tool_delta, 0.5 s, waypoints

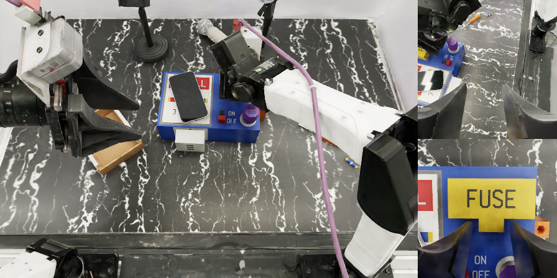R 75 602 421, 4 72 69, 100 1 -6, 46. L -104 336 189, 93 31 18, 20 -3 -98, 42. Camera 717, 0 91 42, 100 0 0

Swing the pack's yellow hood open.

R510501497499499498476 L500500500500500500501
